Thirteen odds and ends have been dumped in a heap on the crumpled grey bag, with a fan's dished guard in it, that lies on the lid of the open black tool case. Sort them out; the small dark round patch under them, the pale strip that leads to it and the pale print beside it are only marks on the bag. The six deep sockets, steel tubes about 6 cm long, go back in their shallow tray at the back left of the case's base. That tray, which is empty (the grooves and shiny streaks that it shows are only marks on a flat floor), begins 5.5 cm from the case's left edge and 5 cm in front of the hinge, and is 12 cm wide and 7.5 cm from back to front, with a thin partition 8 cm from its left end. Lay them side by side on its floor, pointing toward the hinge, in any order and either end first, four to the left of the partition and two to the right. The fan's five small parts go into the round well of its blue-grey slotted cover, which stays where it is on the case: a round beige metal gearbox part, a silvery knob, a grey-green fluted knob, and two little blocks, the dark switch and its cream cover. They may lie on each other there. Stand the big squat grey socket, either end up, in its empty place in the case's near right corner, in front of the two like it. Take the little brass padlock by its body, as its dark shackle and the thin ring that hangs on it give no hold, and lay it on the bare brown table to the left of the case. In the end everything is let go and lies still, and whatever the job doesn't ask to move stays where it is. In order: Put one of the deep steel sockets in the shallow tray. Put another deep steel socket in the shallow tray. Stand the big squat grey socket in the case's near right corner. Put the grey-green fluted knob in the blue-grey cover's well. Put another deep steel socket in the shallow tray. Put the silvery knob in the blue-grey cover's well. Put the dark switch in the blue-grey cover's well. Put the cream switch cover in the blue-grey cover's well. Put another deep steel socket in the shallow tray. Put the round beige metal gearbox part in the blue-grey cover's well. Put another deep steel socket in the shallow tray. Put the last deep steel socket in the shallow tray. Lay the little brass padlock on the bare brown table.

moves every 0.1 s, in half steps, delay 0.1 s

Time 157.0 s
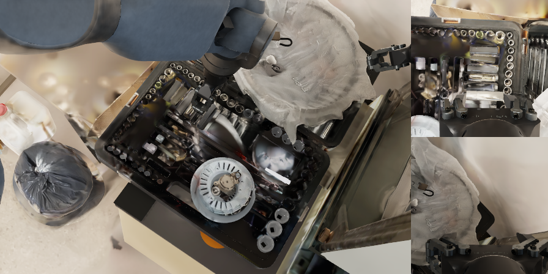C569 R612660355522583552592464519103e594548243 L531711346502600500550499586066e465580307

L500516496
L500512496498502501490
L498510501
L498510501498502501490e488522509
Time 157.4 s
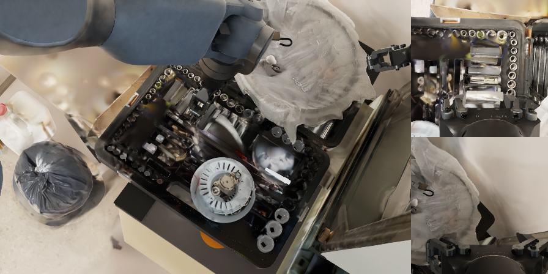C569 R612660355522583552592464519103e594548243 L530715346501600499552500585066e463585309

L496512501e484526509
L499510498500502500490
hold
hold
